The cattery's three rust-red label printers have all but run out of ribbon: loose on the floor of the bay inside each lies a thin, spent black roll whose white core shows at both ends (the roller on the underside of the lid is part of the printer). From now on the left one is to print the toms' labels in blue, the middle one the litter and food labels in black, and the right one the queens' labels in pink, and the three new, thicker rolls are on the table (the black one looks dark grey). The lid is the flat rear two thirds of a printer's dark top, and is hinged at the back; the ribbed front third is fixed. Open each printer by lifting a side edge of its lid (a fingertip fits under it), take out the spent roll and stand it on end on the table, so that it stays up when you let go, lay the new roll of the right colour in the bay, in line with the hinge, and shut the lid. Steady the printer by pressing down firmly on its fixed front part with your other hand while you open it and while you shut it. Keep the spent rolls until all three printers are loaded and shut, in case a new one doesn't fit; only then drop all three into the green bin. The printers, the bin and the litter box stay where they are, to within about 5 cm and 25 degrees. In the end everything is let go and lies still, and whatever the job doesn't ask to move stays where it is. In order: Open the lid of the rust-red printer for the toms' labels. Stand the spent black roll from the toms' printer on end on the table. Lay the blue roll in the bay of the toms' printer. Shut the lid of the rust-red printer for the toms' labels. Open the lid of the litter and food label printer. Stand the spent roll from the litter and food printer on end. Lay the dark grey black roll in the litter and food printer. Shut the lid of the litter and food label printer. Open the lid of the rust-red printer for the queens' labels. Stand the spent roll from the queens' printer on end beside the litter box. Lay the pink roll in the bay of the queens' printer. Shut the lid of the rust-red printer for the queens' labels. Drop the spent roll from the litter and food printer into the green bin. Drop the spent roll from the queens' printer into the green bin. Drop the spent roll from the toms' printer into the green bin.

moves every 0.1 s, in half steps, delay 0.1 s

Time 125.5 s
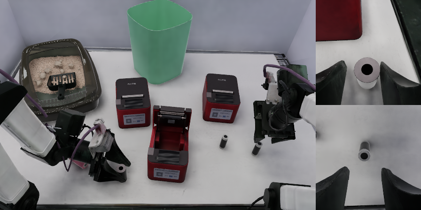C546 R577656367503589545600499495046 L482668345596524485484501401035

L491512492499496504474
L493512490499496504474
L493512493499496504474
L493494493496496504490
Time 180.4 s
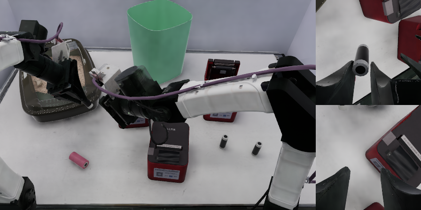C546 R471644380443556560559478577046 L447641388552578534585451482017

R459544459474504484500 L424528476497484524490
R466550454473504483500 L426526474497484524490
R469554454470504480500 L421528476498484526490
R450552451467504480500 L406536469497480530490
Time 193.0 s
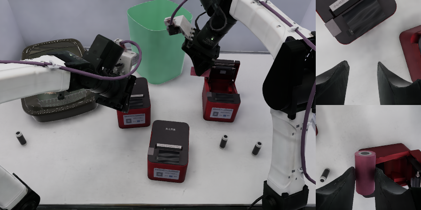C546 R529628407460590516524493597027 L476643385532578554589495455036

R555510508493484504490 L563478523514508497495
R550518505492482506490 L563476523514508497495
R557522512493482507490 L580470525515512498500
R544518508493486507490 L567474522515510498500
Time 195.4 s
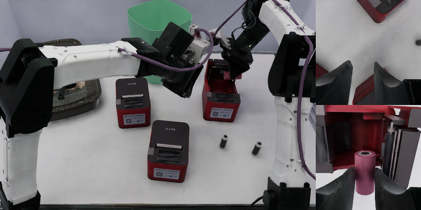C546 R561644422459591508507495600027 L524636394553567552571499429027

R497496497 L507490498
L507492498
L504494498
hold
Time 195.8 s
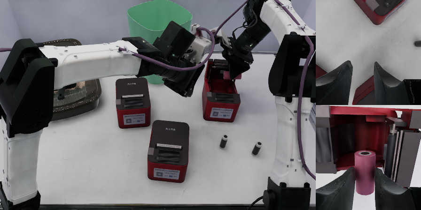C546 R560643422456590506507496600027 L525635394554566552570500428027

hold
hold
hold
R490518499497500500490
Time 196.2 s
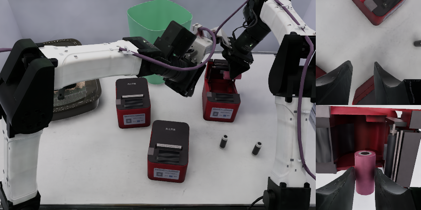C546 R560643422456590506507496600027 L525634394554566552569500428027

R480532498496500502490
R469560498493500504490
R462576503493502504490
R465580508
R468580514499502504490
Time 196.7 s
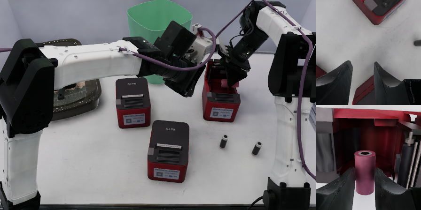C546 R559651419455589501507502600027 L525634394554567552569501428027

R479574516
R486564517
R489552515
R489540512
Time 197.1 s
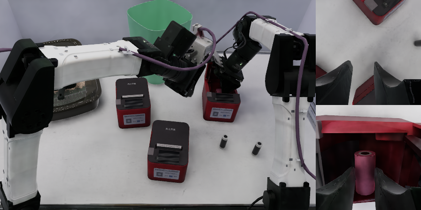C546 R557662419454589500507504600027 L525634394554567552569501428027

R489534512
R489534509
R490528505
R490522505
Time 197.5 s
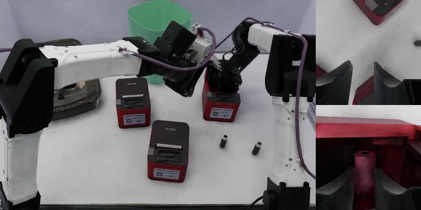C546 R557666420454589501507502600027 L525634394554567552569501428027

R490514505500502500514
R492512503499502501508
R490512502499502501507
R492512500
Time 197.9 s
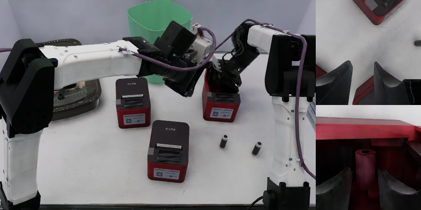C546 R557667421454589502507502600036 L525634394554567552569501428027

R492510500
R493506499
R493504499
R496486499
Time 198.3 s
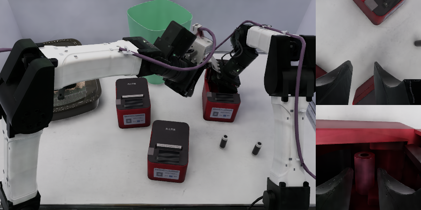C546 R556668421454589502508502600035 L525634394554567552569501428027

R499468499
R504440498
R506412503503500503500
R516388501506502508500
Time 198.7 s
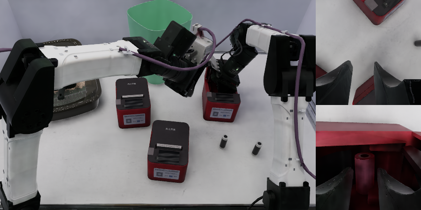C546 R555665422453588502508502600035 L525634394554567552569501428027

R527378492505502515500
R537386493508502521500
R548394493511502524500
R542418490511500521500
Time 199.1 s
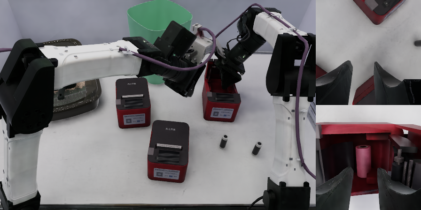C546 R556654422449586503509502600035 L525634394554567552569501428027

R532430489511498518500
R514440491510496512500
R505444494512494508500
R501452496510494504500
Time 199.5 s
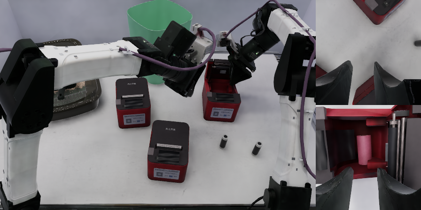C546 R562649422441580505512502599035 L525634394554567552569501428027

R506454497511496502500
R507456498510498501500
R507458498510498501500
R507460498510498501500
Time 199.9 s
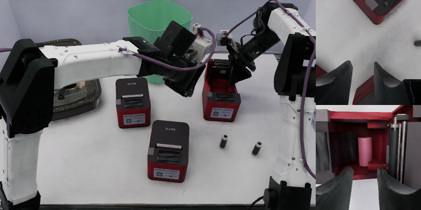C546 R561648422440580505510502599035 L525634394554567552569501428027

R507466498508498500500
R504478498
R501492499
R499506499
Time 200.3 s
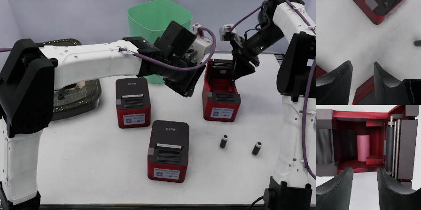C546 R562643421440579508509497600035 L525634394554567552569501428027

R500510500
R500510500
R500510500
R500510500
R500510500
R500510500
R500510500
R500508500
R500508500
R500508500
R500508500
R500508500
R500508500
R500508500
R504506501500504506500 L517504508
R510502501500506511500 L533508514501498499500
R520494502505510521494 L559514525
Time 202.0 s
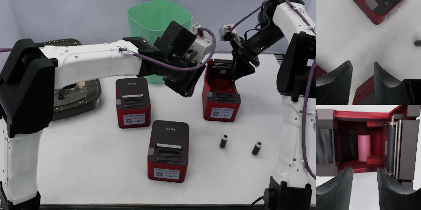C546 R562643421439579507509499600035 L525635394553567552569501428027

R527482509509514528494 L579512530503494497500
R524480509511512527500 L572502523503496497500
R522468512517510529495 L571502520501494496500
R516460512518510533495 L569502523500494497500
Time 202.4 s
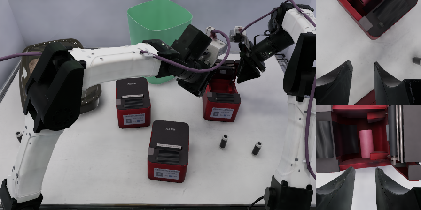C546 R566645420433574509516502599029 L535639399553566553570502429027

R515460511520510535500 L570502527501492496500
R526454510521514539494 L567516525501494499500
R530450512524516544494 L557532518499494501500
R533444520526518549491 L541536511
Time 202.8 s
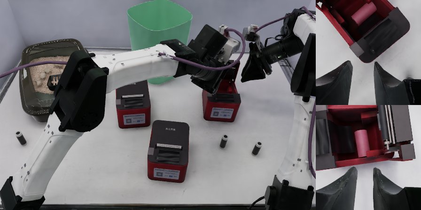C546 R571645421423561518524502597022 L546641405553565555572501430027

R532444527527518550494 L526540508
R519450547526516546492 L510532501
R506464563520514543495 L510516501
R496476578518510536495 L510514501
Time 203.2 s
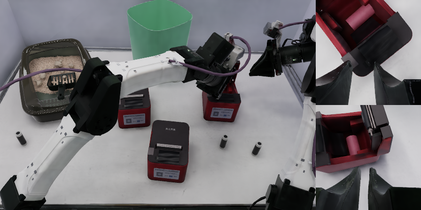C546 R577640424415543530534501594012 L550647406551566555572502431027

R496474584515510531500 L510520501
R492470582515508525500 L507528498500498500500
R492466582514508524500 L501536496497498503500
R482472578513506521500 L497546492495500506500
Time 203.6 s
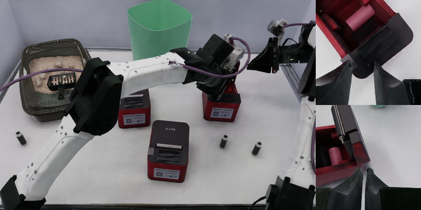C546 R578641433412532536539503592008 L550648406551566555573502431027

R476478573512506519500 L491556486490500510500
R468484561512504517493 L484574482488500516500
R462492547509502514493 L475596477484500520500
R459486535512500508500 L471606476481500523500
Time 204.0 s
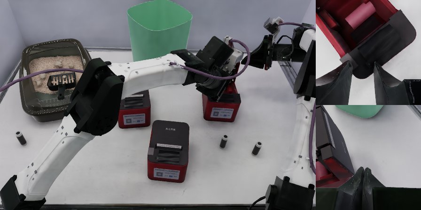C546 R575644443411524540542506590002 L550650406550567555573502431027

R457470528517500505500 L468616473478500526500
R455460513519500504500 L468616473480500525500
R455450502521500501500 L468614473480500525500
R467430483524500498500 L468614473481500526500
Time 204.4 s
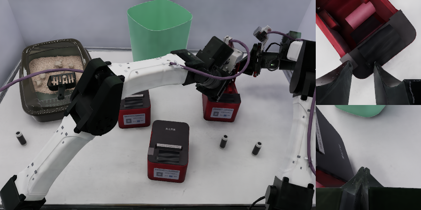C546 R568652444411522540543513589000 L550650406550567555573502431027

R478422468525500496500 L468614473481500526500
R488420454523500496500 L468614473481500526500
R487426438514498500500 L468614473480500525500
R488442428510496501500 L468614473480500525500
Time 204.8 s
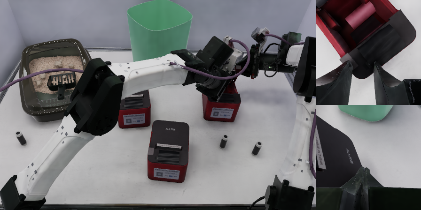C546 R565648439412521542544505590000 L550650406550567555573502431027

R487458425509496503500 L468614473480500525500
R487476423509496503500 L468614473481500526500
R492490424509496503500 L468614473481500526500
R496496436513496501500 L468614473481500526500
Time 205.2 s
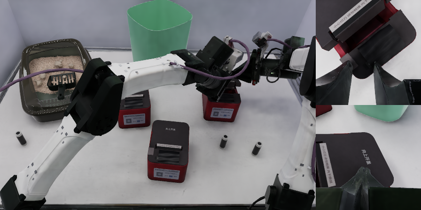C546 R562647427411521541543507590000 L550650406550567555573502431026

R501500449514498500500 L468614473480500525500
R501502460515498498500 L468614473481500526500
R502508466513498498500 L468614473481500526500
R503524473504502496500 L468616473481500526500
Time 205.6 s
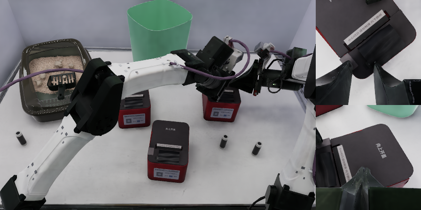C546 R562649419410518540542505591000 L550650406550567555573502431026

R505538474494504495500 L468614473481500526500
R505540477488506492500 L468614473480500525500
R508550477478508491500 L468614473480500525500
R509558476474510490500 L468614473481500526500
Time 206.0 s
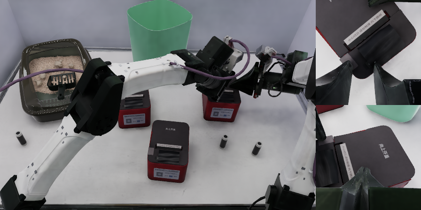C546 R562649417410515540540498591000 L550650406550567555573502431026

R509564473471512490500 L468614473481500526500
R510570471467512488500 L468616473481500526500
R512576470464514489500 L468614473481500526500
R512576470464514489500 L468614473480500525500
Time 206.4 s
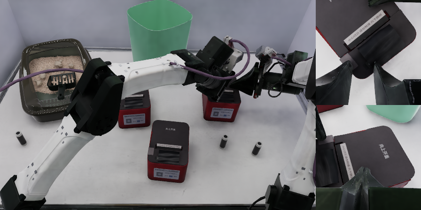C546 R562649417410515540540496592000 L550650406550567555573502431026

R512582470461514489500 L468614473480500525500
R513588468458516486500 L468614473481500526500
R514590467458516486500 L468614473481500526500
R514590467458516486500 L468614473481500526500
R514590467458516486500 L468614473480500525500
R514590467458516486500 L468614473480500525500
R514590467458516486500 L468614473481500526500
R514590467458516486500 L468614473481500526500
R514590467458516486500 L468614473481500526500
R514590467458516486500 L468614473481500526500
R514590467458516486500 L468614473481500526500
R514590467458516486500 L468614473480500525500
R514590467458516486500 L468616473481500526500
R512576470461514489500 L468616473481500526500
R509562473467512491500 L468616473481500526500
R506536479477508495500 L475598477482500522500
R504508484487504499500 L480582481486500517500
R515474470483510498514 L492550488492500509500
R525442455480516495506 L503520494499500501500
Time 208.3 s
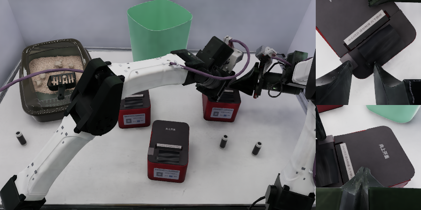C546 R562649417410515540540497591000 L550650406550567555573502431026

R528440441478526491508 L498490493499498499500
R526442440484530488500 L495462490500498497500
R519460441484530485500 L494438489501498496500
R521478451484532485507 L465434481501494496500
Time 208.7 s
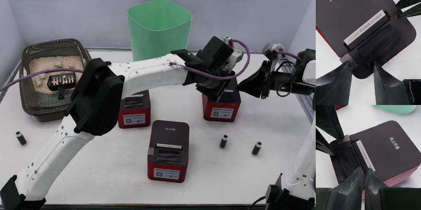C546 R564643408415522547549505587008 L550650406550567555573502432026

R527488459485534484507 L437428477501490496500
R527494457485536484505 L416424473503486494500
R525490476494528486500 L439422487507488490500
R526490478495526485506 L445428495509486487504
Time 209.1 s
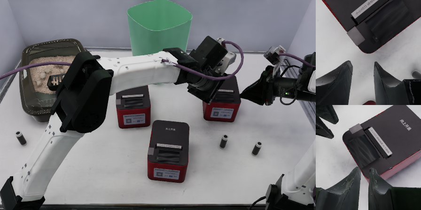C546 R565642399423532555560511579014 L541648401546571554574503433026

R527496476492528485506 L436442501509484487500
R528500464491532483505 L412460495505480491500
R523496472494526486500 L431456501505482491500
R523496469494528486506 L435446505508482488500
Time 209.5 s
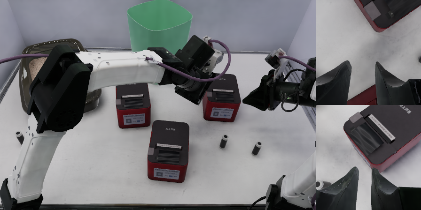C546 R567642395430538560568511572019 L532646398543571556577503436030

R526504467490530488506 L434446501509482487500
R527512454485534486505 L412460492507482490500
R524504468490528488500 L431460498505484491500
R524506468490528488506 L432458502508482488500
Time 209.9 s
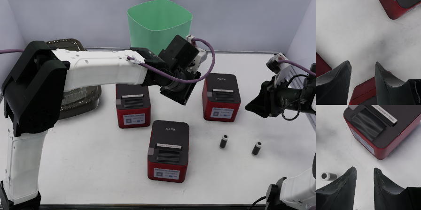C546 R569643389439545566576510564025 L521644395540570559581503442030

R526512464487530488506 L432464500507482490500
R525520452483532486505 L410478488504480493500
R523512464490528488500 L430474495504484493500
R526512464490528488506 L431470498507484493505
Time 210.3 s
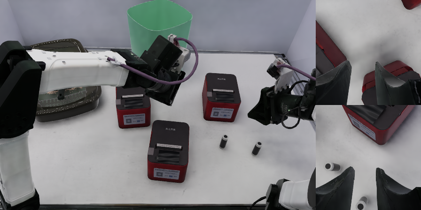C546 R570645383449551569583509555031 L510643394536570562585502448030

R526520461487530488506 L429474497507484493505
R527524451485534486505 L410486488505482494500
R524518465488528489500 L429484494505484494500
R524522465488528489506 L429480497507482493500
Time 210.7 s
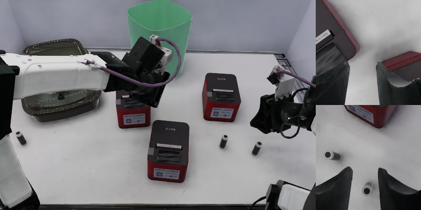C546 R572647376461558571590507543037 L497642391531570564589502454034

R524526465487528488506 L429482497507482493500
R522536455485532486500 L410494488503482494500
R521524465490526488500 L428490493504484496500
R520518472492524488500 L430488493504484496500
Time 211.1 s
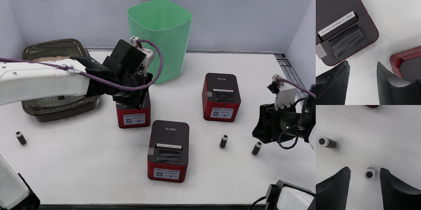C546 R574652370472564571595506532042 L485642389527569567592502461034

R522518477493522490500 L429494488504486496500
R520526472491522489500 L409504483501482499500
R516518480494518492500 L426500488503486497500
R515510487497516492505 L432496488503486497505
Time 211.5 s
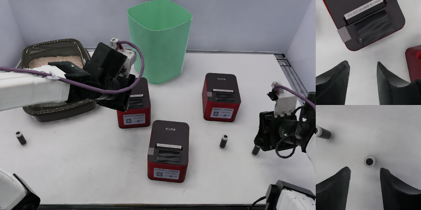C546 R576655365480569570597504524042 L474642387523568569595501468034

R515504492498514493505 L429502483500488497505
R515508492498512493500 L411510478499486499500
R513506495498510493500 L430506481499490499500
R511500500501508493500 L433508478497492500500
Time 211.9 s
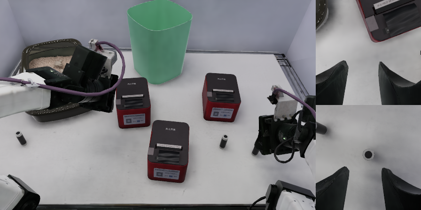C546 R577657363484570569598503519046 L462642386517567572597500477039

R510496504503506494500 L431514477496494502500
R512494505504506496500 L414522472494490503500
R510494507505506494500 L433516475494494503500
R510494507505506494500 L437514474496496502500
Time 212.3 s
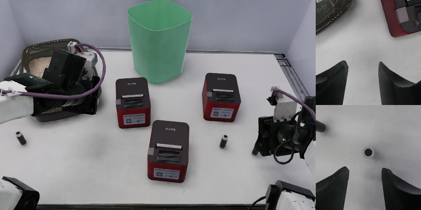C546 R577657363485571569598502518046 L450642384511567573599500485039

R510494507504504496500 L434518474496496502500
R507494507 L415528470494492503500
R506496508 L437520474496496502500
R503496508 L444520475496498502500
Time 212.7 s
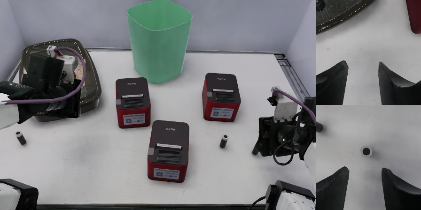C546 R577657363488571569599501517046 L438644381505567574600500492039

R503496508 L441524475494500500500
R503496506 L424530470494496500500
R502498504 L441524475
L450524475496502499506
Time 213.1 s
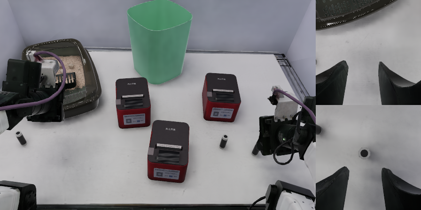C546 R578657363488570570599500516047 L428646379501568574600501498039

L448526476496502499506
L433532473496498499500
L450526478
L457524482499504499500
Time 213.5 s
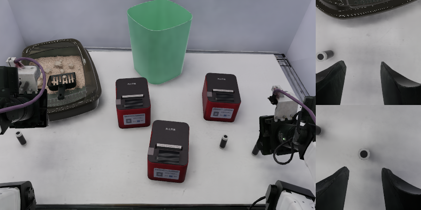C546 R578657364488570570599500516047 L415649375494569572600501507044

L460522484499506499500
L451524485500502497500
L460520490
L474518495501506499500
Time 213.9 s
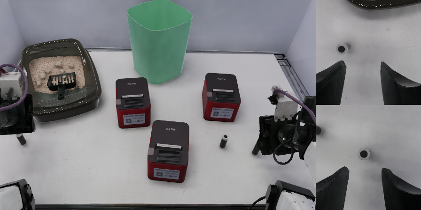C546 R578657364488570570599500516047 L406652372491571570599501512044

L482514499503508500500
L482512499504508498500
L484510499504506498500
L489510500504506498500
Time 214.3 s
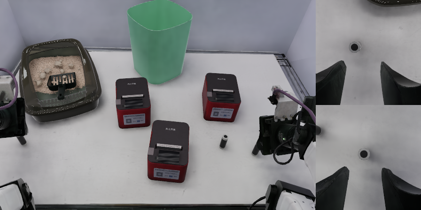C546 R578657364488570570599500516047 L401654371489571570599501514044

L496508502504508498500
L494508500504506498500
L492508500503506497500
L492510500
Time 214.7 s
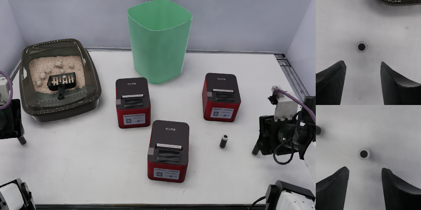C546 R578657364488570570599500516047 L398655370489571570599502514044

L499508501503506497500
L504504504504506498500
L507500504504506498500
L507502504504506498500
